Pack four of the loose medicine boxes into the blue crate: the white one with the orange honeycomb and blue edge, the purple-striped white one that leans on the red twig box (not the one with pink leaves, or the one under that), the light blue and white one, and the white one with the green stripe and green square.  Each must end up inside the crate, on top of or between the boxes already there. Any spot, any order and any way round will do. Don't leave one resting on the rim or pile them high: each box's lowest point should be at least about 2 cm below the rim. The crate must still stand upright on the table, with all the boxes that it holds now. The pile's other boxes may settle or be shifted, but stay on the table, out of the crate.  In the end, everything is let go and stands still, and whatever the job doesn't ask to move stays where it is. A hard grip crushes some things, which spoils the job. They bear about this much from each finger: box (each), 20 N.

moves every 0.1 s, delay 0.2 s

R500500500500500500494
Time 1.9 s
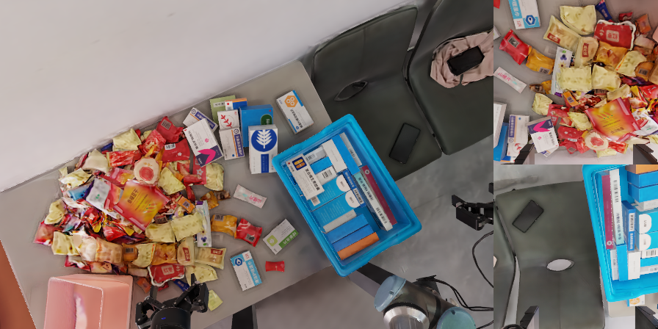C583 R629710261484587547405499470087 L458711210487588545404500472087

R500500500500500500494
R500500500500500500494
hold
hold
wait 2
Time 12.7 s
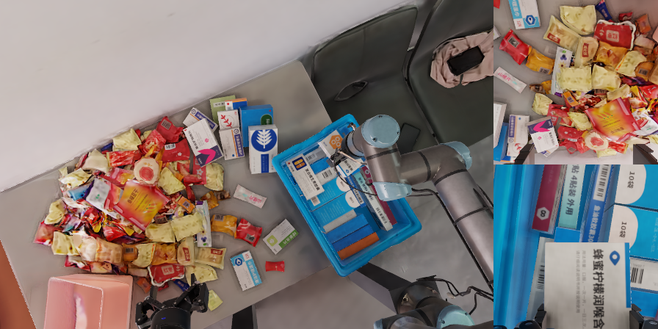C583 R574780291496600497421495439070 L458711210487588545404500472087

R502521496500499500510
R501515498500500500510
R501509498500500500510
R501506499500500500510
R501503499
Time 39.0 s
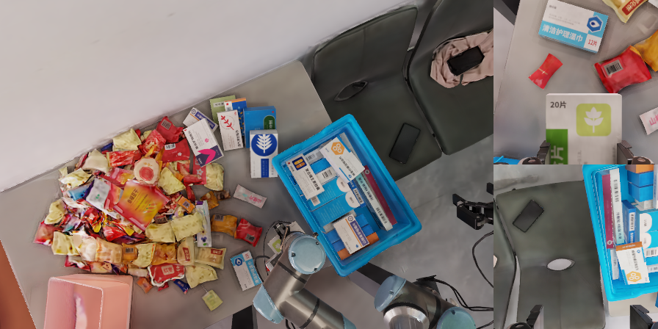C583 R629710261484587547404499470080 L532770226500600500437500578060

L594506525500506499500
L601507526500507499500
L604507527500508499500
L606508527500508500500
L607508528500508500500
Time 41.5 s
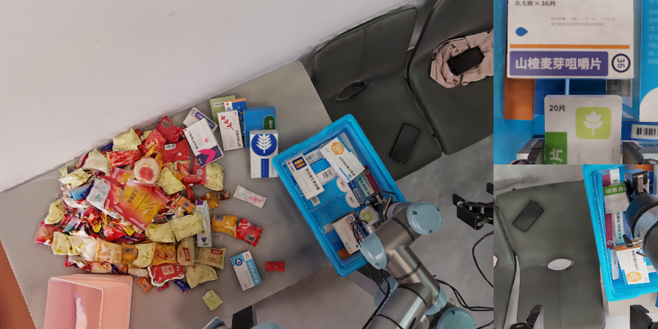C583 R629710261484587547404499470080 L602788244500600500450500587072

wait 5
L500492500
L500485500
L500467499500497499500
L500451499500493499500
L490447495500486499506
L481447491500481500506
L458461481500473500506
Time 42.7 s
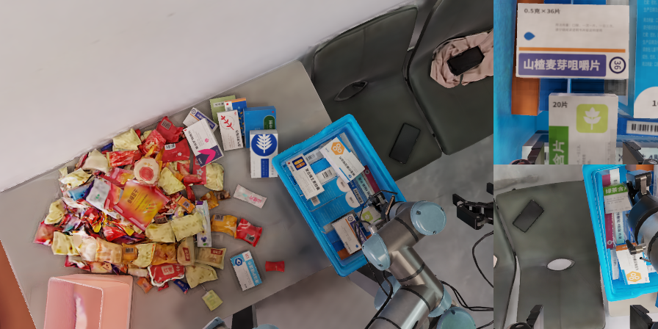C583 R629710261484587547404499470080 L602782244500600500448500586072

L439474473500468500506
L420489464500461500500
L408499458500456500500
L401505455500451500500
L398508453500448500500
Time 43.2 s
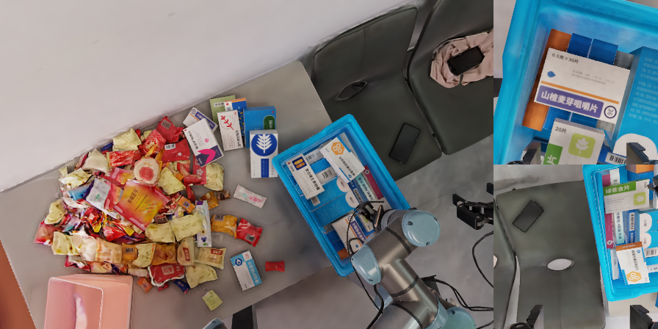C583 R629710261484587547404499470080 L589771238500600500426500568078

L396510452500447500500
L395511451500446500500
L395511451500448500500
L395511451500449500500
L395514451500453500500
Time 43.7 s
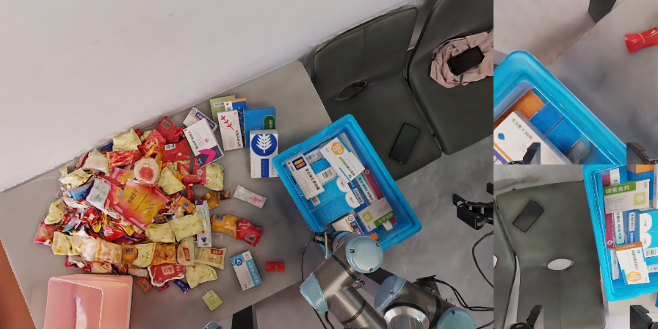C583 R629710261484587547404499470080 L559773224500600500402500521078

L396517451500457500500
L402526453500465500500
L408534456500473500500
L418544461500482500500
L426552465500489500500
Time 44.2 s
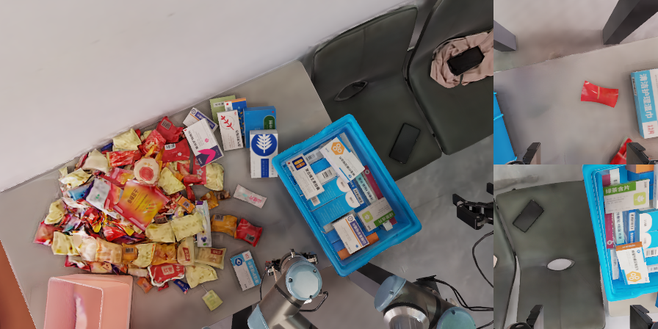C583 R629710261484587547404499470080 L528777210500600500403500474078

L437558470500494500500
L444562473
L457553478
L466544483
L478530488
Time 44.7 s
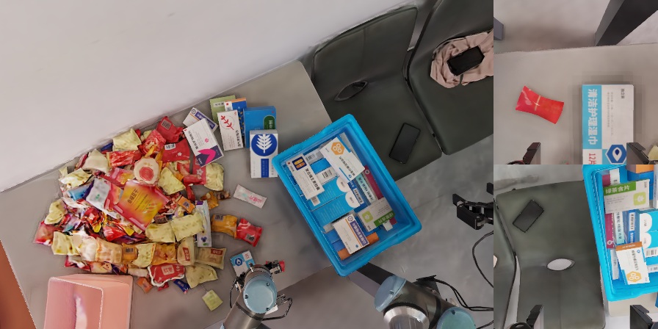C583 R629710261484587547404499470080 L506793201500600501407501462078

L486519493
L493510496
L496506498
L498503498
L498502499
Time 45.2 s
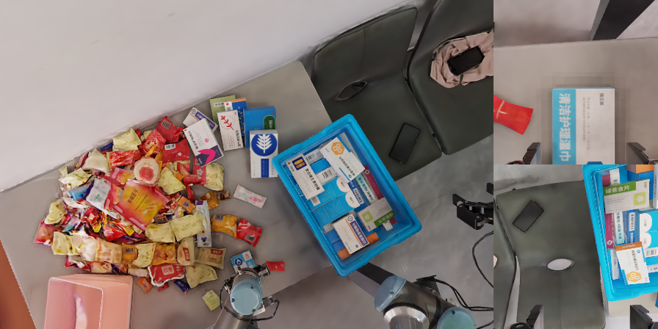C583 R629710261484587547404499470080 L500801197500600501407501462078

L499501499
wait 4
L501507500
L501515501
L501522501
L501527501
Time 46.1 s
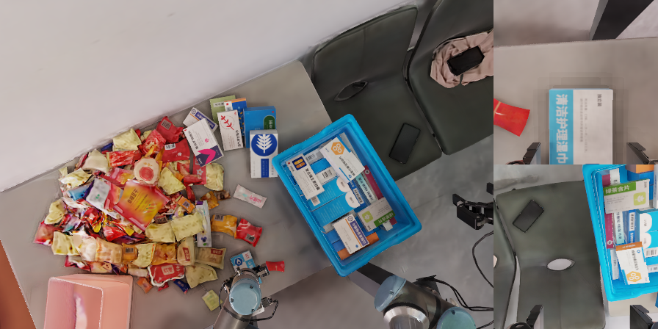C583 R629710261484587547404499470080 L499802197500600500407500462078

L501526501
L501523500
L501516500
L501510500
L500506500500500500484
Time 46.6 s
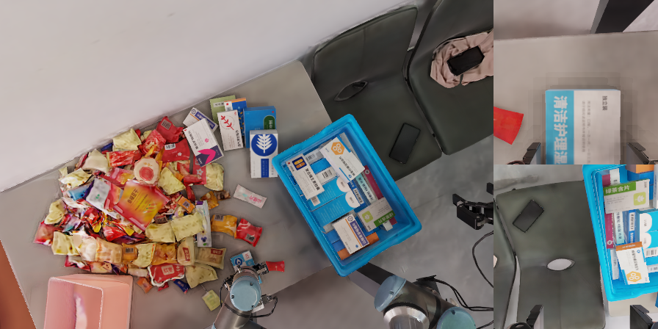C583 R629710261484587547404499470080 L500809197500600500408500462078

L500503500500500500484
L500501500500500500484
hold
hold
hold
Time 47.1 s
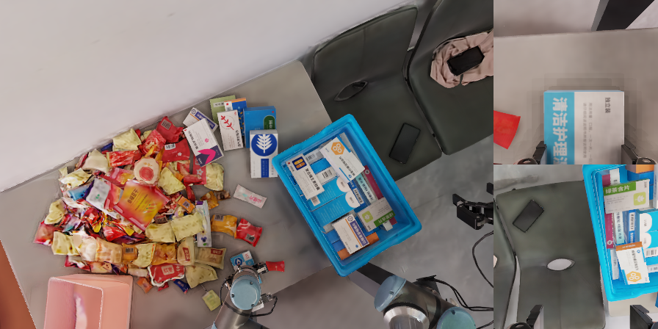C583 R629710261484587547404499470080 L500812197500600500408500462064

hold
hold
hold
hold
hold
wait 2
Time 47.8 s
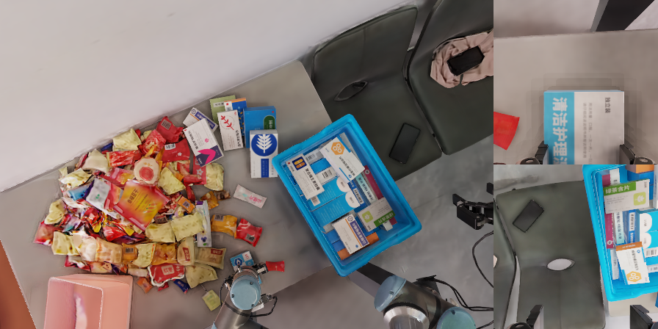C583 R629710261484587547404499470080 L500811197500600500408500462063

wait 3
L503496502
L505491503
L513482508500503500500
L521474512499506500500
L533461521500515500500
L542451529500523500500
L549441536500531500500
L553434541500537500500
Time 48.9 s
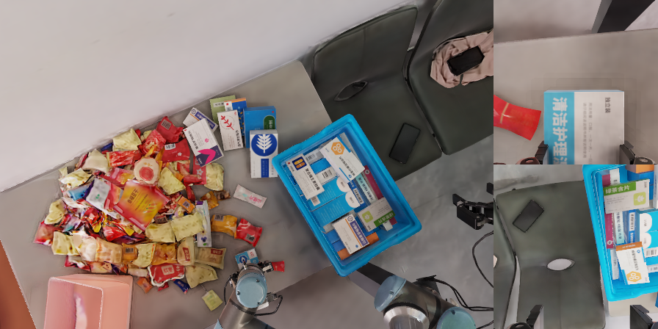C583 R629710261484587547404499470080 L504805200500600500406500467063

L554430544500540500500
L555428546500542500500
L551433543500537500500
L547438539500532500500
L537451531499523500500
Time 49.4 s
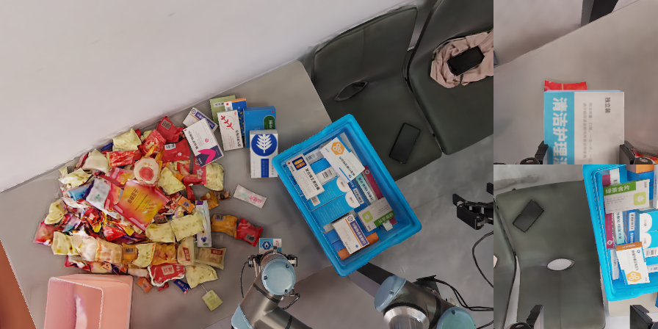C583 R629710261484587547404499470080 L520786213501600500400501504063

L528463523499516500500
L518476515499509500500
L510486509500505500500
L505493504
L502497502
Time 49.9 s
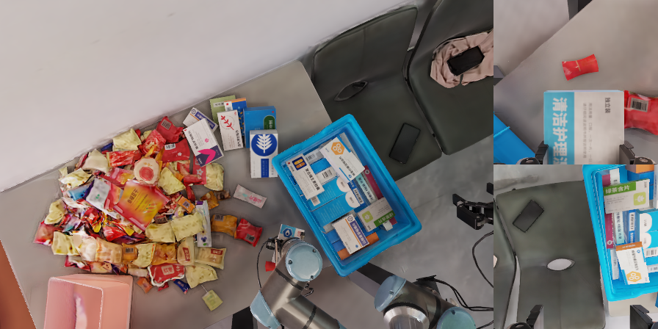C583 R629710261484587547404499470080 L531772222501600500404501527063

hold
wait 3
L505501503500501501500
L509502507500503501500
L523503518500509500500
L535504529500515500500
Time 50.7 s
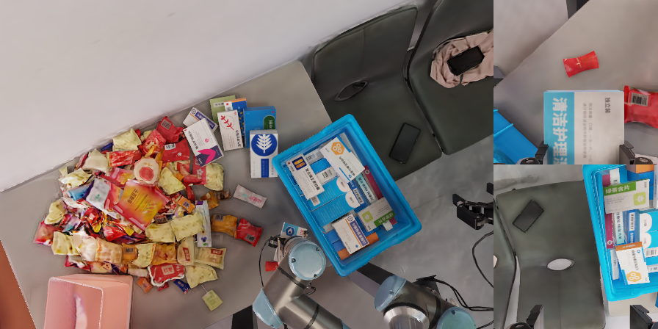C583 R629710261484587547404499470080 L532770223501600500404501529063

L551506543500527500500
L564508553500538500500
L573509560500547500500
L578510564500552500500
L576512563500548500500
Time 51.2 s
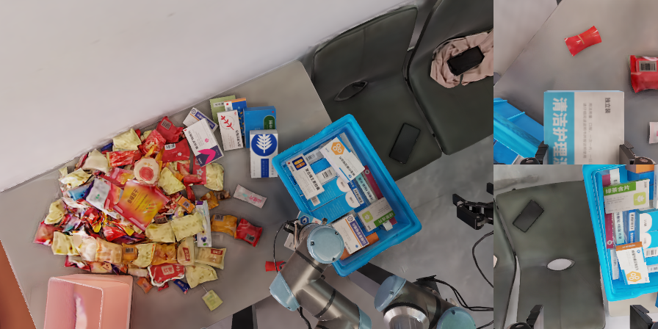C583 R629710261484587547404499470080 L543772232500600500412500548063

L573514560500542500500
L558519547500531500500
L544525535500521500500
L528528522500513500500
L516529513500507500500
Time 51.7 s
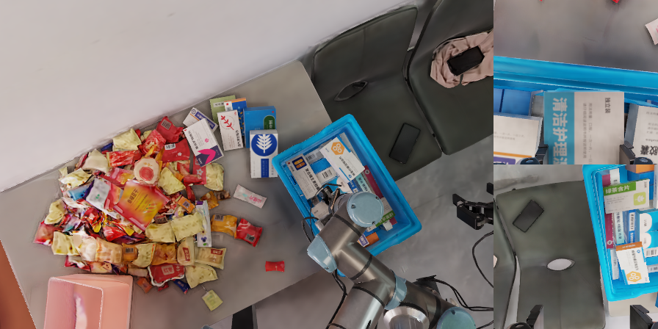C583 R629710261484587547404499470080 L565775250500600500443500582063

L508526507500504500500
L504523503
L501517501500501500515
L500511500500500500515
L500507500500500500515
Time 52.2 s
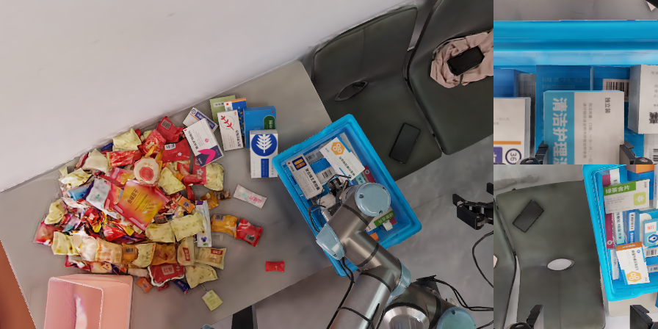C583 R629710261484587547404499470080 L570783255500600500450500587063

L500504499500500500515
L500502499
hold
hold
hold
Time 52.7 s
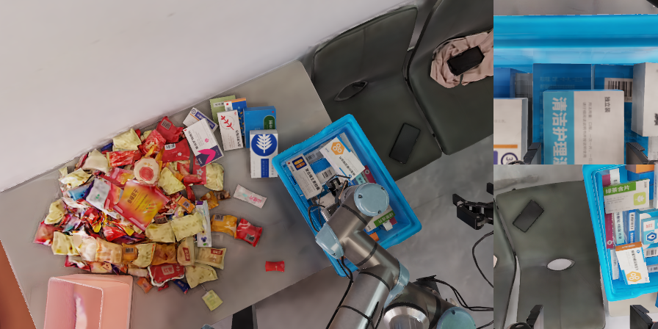C583 R629710261484587547404499470080 L571785254500600500450500587077

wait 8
L500493500
L500486500
L500467501500498500500
L500449501500497499500
L496432499500493499500
L492421497500490500500
L474423489500486500500
L458428481500483500500
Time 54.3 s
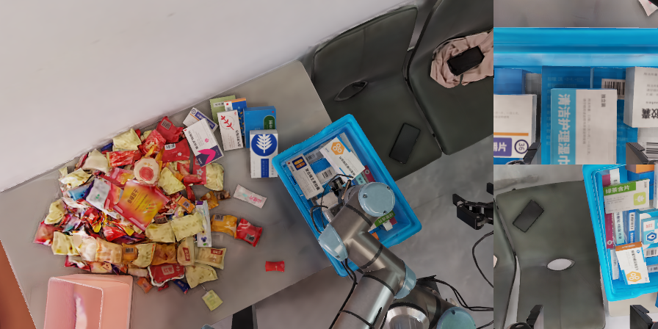C583 R629710261484587547404499470080 L571775254500600500448500586077

L437443471501481500500
L421456464501480500500
L409469458500479500500
L403478455500478500500
L399483454500478500500
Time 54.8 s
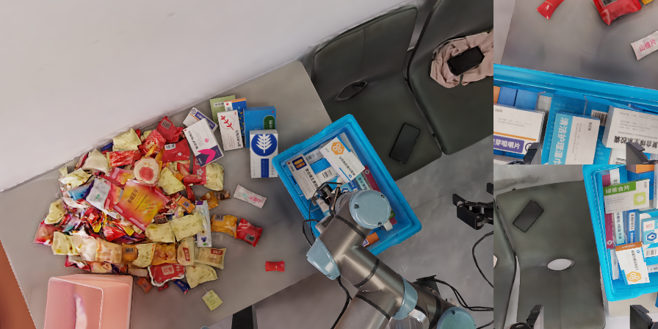C583 R629710261484587547404499470080 L557755248500600500434500575077

L398485453500479500500
L398486452500480500500
L398487452500481500500
L405488455500484500500
L411489458500487500500
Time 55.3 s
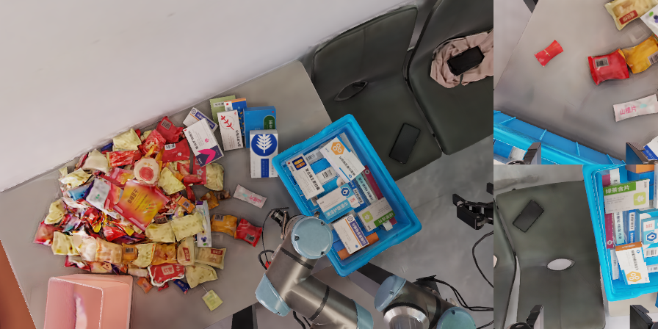C583 R629710261484587547404499470080 L527749235500600500419500559077

L429491466500491500500
L445493473500494500500
L465496482500496500500
L479498489
L489499494
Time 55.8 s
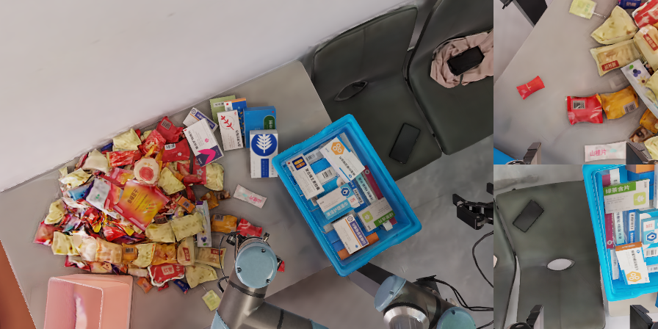C583 R629710261484587547404499470080 L503746224500600500413500548077

L494500497
L497500498
L498501499
hold
hold
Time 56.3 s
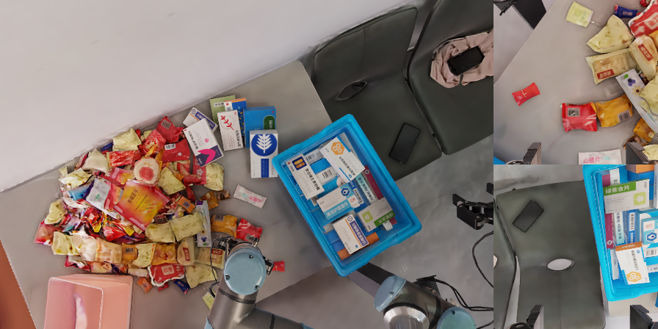C583 R629710261484587547404499470080 L499745222500600500412500547077

hold
hold
hold
hold
hold
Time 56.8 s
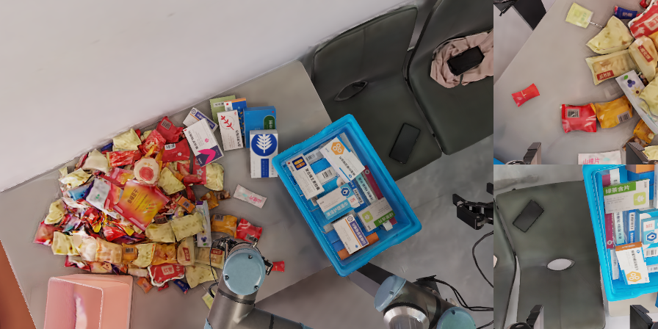C583 R629710261484587547404499470080 L498745222500600500412500547077

hold
hold
hold
hold
hold
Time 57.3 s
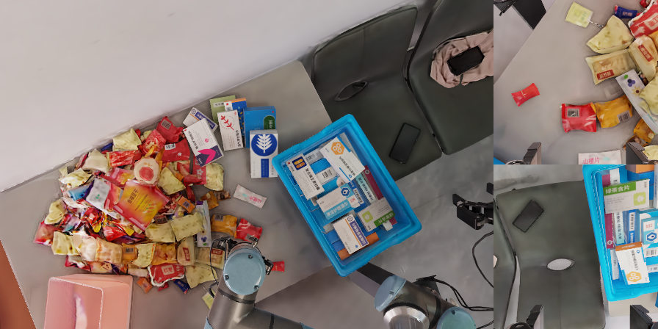C583 R629710261484587547404499470080 L499745222500600500412500547077

hold
hold
hold
hold
hold
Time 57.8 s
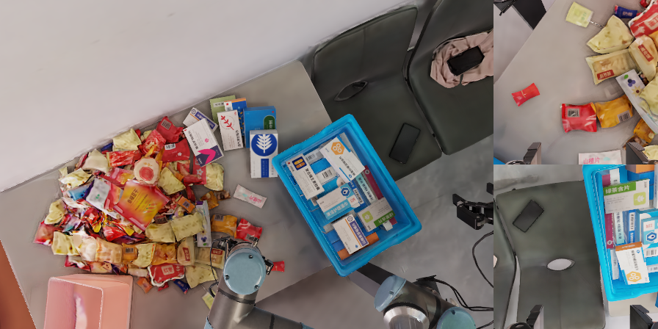C583 R629710261484587547404499470080 L499746222500600500412500547077

done
